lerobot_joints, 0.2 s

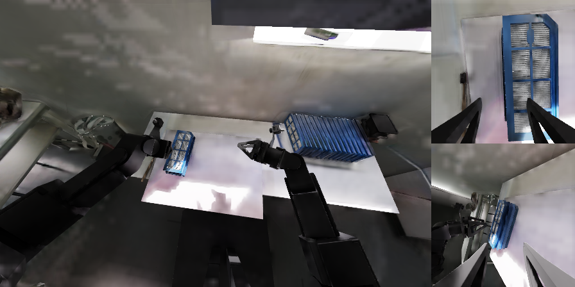R joints 8 8 8 -105 -67 4 54, 451 -52 178, 48 82 -32, 23 -47 -86, 43. L joints 7 -45 -36 111 42 29 -64, 458 265 124, 36 -8 -93, -18 -98 1, 56. Torso joints 30. Base. Camera 218 26 634, 47 5 -88, 4 -100 -3
{"right_j1.pos": 8.4, "right_j2.pos": 7.8, "right_j3.pos": 8.4, "right_j4.pos": -104.9, "right_j5.pos": -66.5, "right_j6.pos": 3.5, "right_j7.pos": 54.4, "right_grip.pos": 43, "left_j1.pos": 6.6, "left_j2.pos": -45.0, "left_j3.pos": -36.4, "left_j4.pos": 110.7, "left_j5.pos": 42.1, "left_j6.pos": 29.4, "left_j7.pos": -64.1, "left_grip.pos": 56, "t1.pos": 30.4, "forward.pos": 0.0, "left.pos": 0.0, "turn_left.pos": 0.0}

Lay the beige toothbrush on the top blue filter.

{"right_j1.pos": 8.4, "right_j2.pos": 7.8, "right_j3.pos": 8.4, "right_j4.pos": -104.9, "right_j5.pos": -66.5, "right_j6.pos": 3.5, "right_j7.pos": 54.4, "right_grip.pos": 44, "left_j1.pos": 2.6, "left_j2.pos": -49.1, "left_j3.pos": -34.2, "left_j4.pos": 111.3, "left_j5.pos": 44.3, "left_j6.pos": 27.5, "left_j7.pos": -61.1, "left_grip.pos": 57, "t1.pos": 30.4, "forward.pos": 0.0, "left.pos": 0.0, "turn_left.pos": 0.0}
